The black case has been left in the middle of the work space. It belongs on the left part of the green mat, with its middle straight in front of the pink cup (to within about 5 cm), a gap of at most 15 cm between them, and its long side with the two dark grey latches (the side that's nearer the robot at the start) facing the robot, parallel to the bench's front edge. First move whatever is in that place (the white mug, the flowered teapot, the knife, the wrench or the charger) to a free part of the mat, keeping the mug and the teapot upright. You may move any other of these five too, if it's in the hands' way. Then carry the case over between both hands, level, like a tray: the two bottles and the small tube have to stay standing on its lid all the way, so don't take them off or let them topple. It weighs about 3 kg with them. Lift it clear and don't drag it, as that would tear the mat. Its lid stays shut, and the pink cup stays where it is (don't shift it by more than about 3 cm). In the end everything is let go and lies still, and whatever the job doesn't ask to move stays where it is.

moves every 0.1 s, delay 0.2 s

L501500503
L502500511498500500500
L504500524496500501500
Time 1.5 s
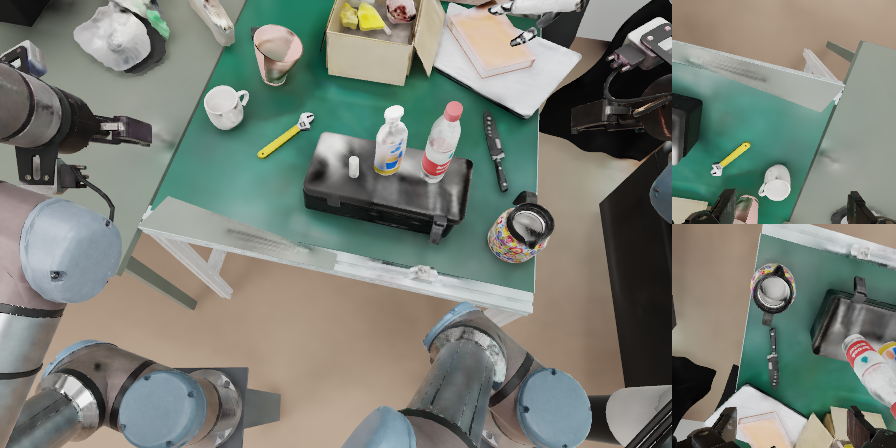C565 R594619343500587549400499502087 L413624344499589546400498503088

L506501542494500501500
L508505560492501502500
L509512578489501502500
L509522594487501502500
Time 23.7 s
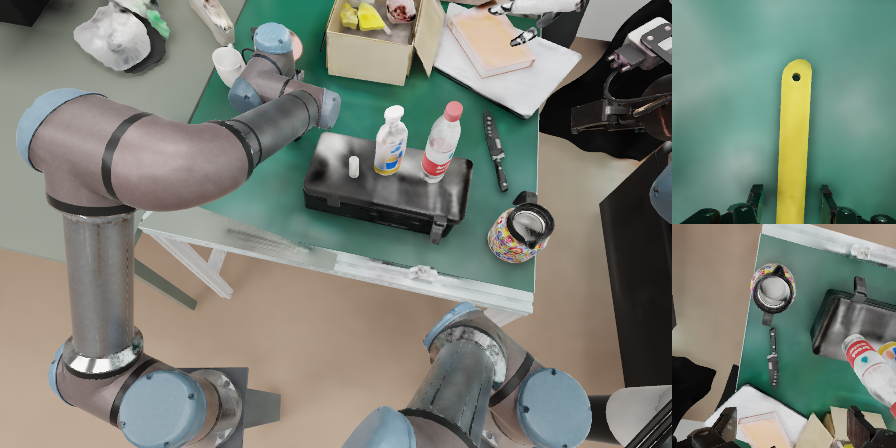C565 R594619343500587549400499502087 L464725422500600500432500573048

hold
hold
hold
L500499500500500501460
L500500500500500501460
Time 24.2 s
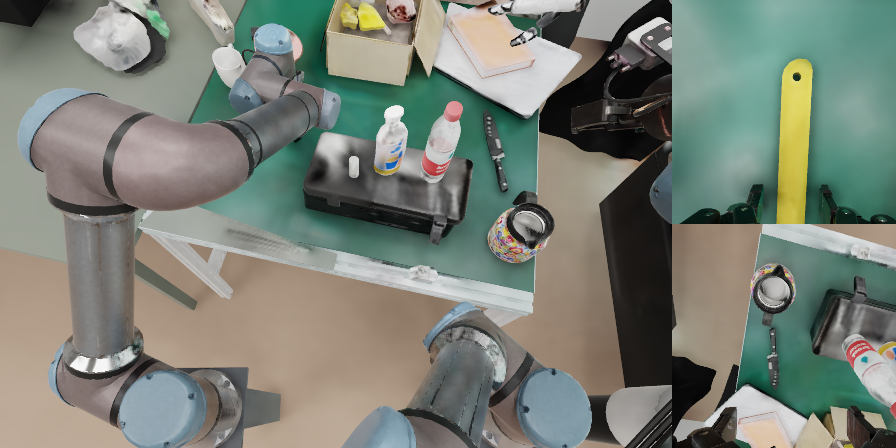C565 R594619343500587549400499502087 L464726422500600500432500573048

L500500500500500501460
hold
L500501499500500500467
L500500500500500500478
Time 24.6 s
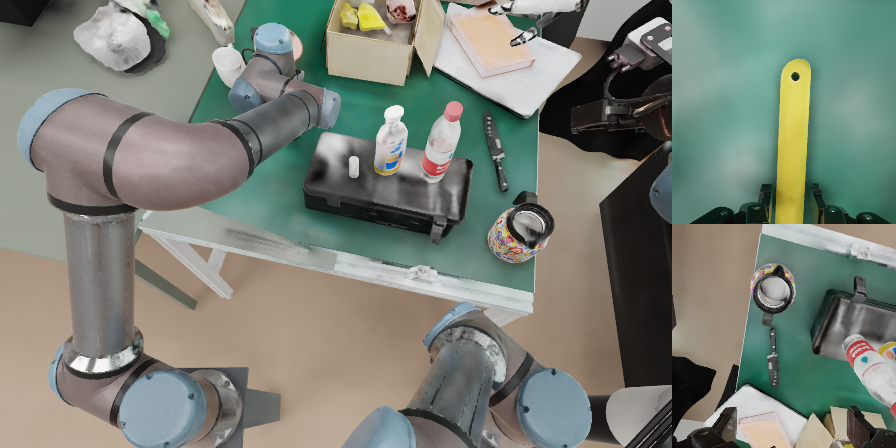C565 R594619343500587549400499502087 L464725423500600500432500573028

L500500500500500500478
L500500500500500500477
hold
L500494500
L500488500
L500482500
L500478501
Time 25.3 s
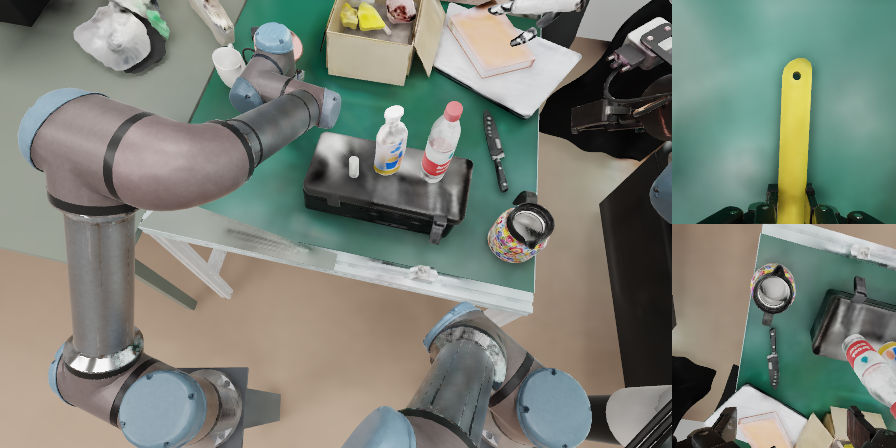C565 R594619343500587549400499502087 L464725423500600500432500573023

L501481501
L501487501
L501491501
L501494501
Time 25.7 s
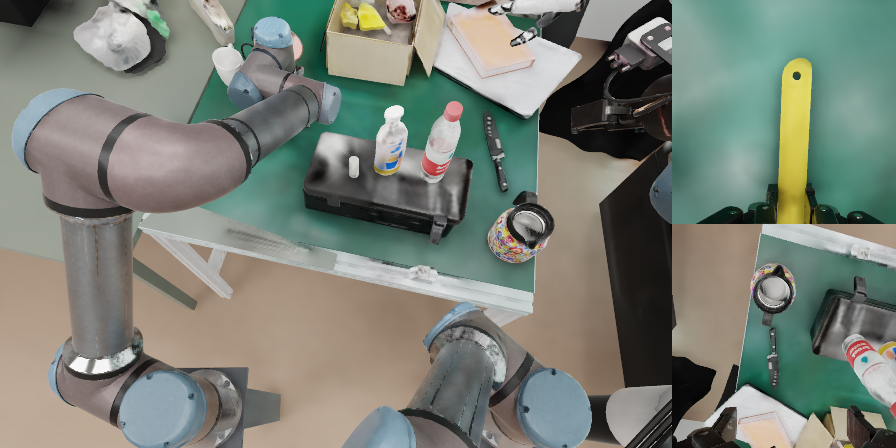C565 R594619343500587549400499502087 L464722422499600499432500573023

L501496501
L501496501
L501497501
L500498501
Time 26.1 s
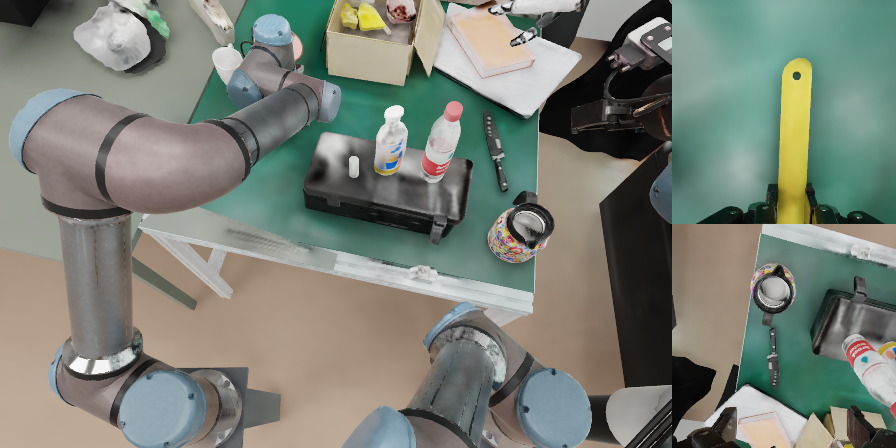C565 R594619343500587549400499502087 L464720422499600499432500573023

hold
hold
hold
hold
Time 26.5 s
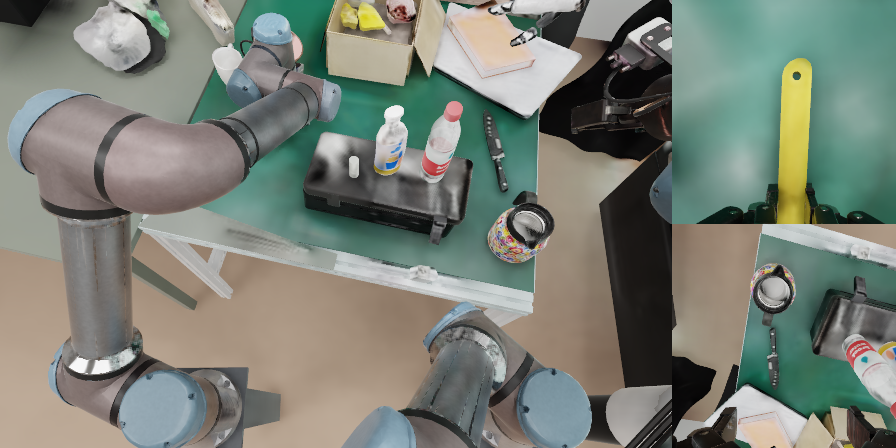C565 R594619343500587549400499502087 L464720423500600500432500573023

L499500499
L495500496500504500490
L489500491500508500490
L482500484500513500490
L475500477500518500490
L469499471500523500490
L463499464500528500490
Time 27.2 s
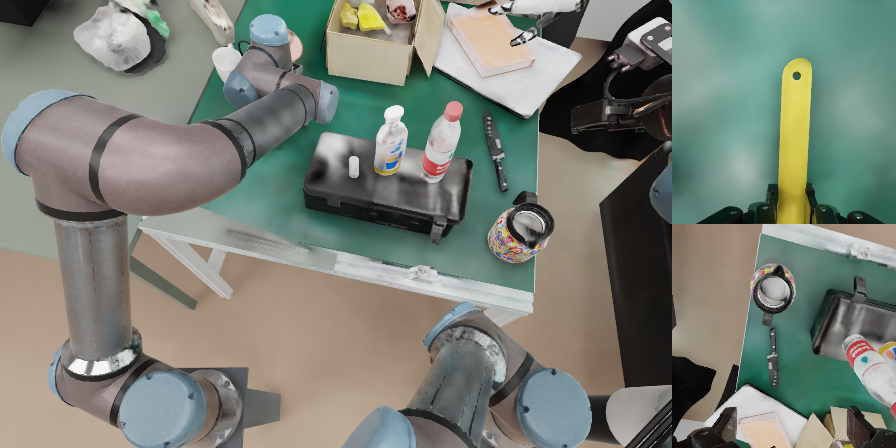C565 R594619343500587549400499502087 L462719421500600500436500577023

L458499458500532500490
L454500452500535500490
L452501447500538500490
L450501443500539500490
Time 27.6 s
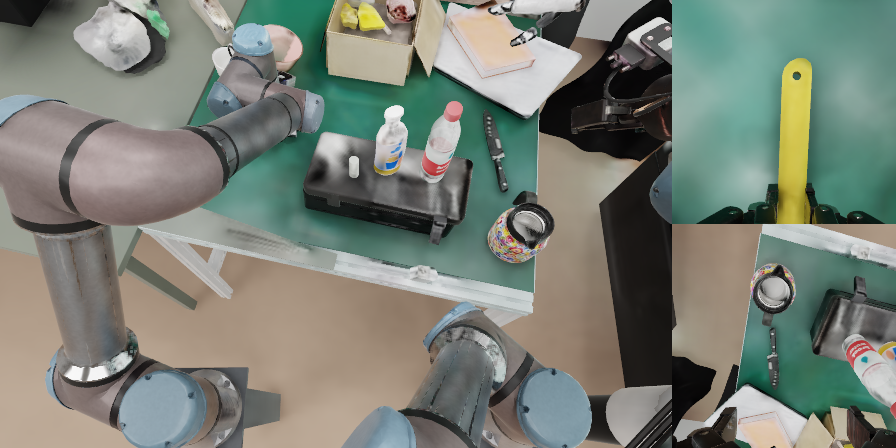C565 R594619343500587549400499502087 L454719414500600500454500589023

L450502439499540500490
L451503437499541500490
L453504436500540500490
L456504436500539500490
